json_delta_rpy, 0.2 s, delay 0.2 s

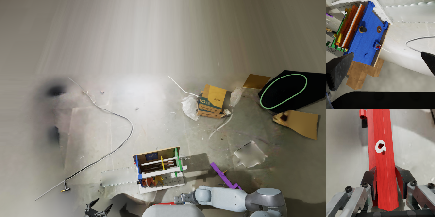R 225 -37 24, -6 49 -87, 100 8 -2, 30. L 217 358 211, 72 -48 -50, 34 87 -36, 100. Camera 41 14 1564, 50 2 -87, 1 -100 -2

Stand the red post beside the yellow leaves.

{"right": {"position": {"x": 10.2, "y": -1.0, "z": 27.6}, "rotation": {"roll": 4.9, "pitch": -2.0, "yaw": -4.4}, "grip": 0.00}, "left": {"grip": 1.00}}
